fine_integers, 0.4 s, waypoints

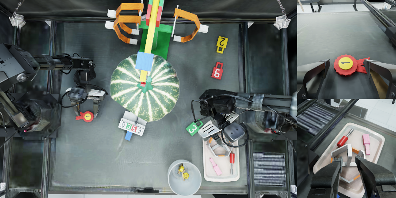R -97 -293 97, -73 -45 -51, -53 85 2, 22. L 5 260 19, -90 10 -43, 11 99 1, 62. Camera 0 -2 853, 9 0 -100, 1 -100 0
-9667,-29252,9740,6011,-20349,3132,2186,462,26037,1943,-1102,-20126,-777,6196

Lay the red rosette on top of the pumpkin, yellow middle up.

-9738,-30012,9718,5667,-20164,3621,2318,-354,26365,1446,-1141,-19973,-946,6260
